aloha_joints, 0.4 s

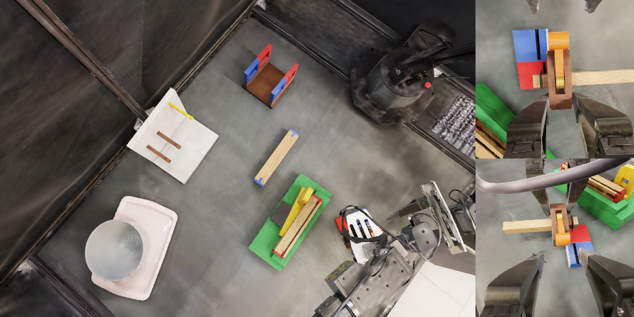R joints 66 21 36 -71 73 147, -194 -165 69, 47 78 -40, 86 -51 0, 36. L joints -14 43 -32 -2 71 14, -143 -83 58, -7 -12 -99, -87 50 0, 24. Camera 97 35 766, 12 -14 -98, -77 -64 0
[-0.237, 0.748, -0.561, -0.027, 1.244, 0.253, 0.37, 1.159, 0.365, 0.625, -1.244, 1.281, 2.558, 0.55]

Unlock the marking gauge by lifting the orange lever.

[-0.243, 0.767, -0.561, -0.026, 1.245, 0.247, 0.00, 1.159, 0.365, 0.625, -1.244, 1.281, 2.558, 0.56]
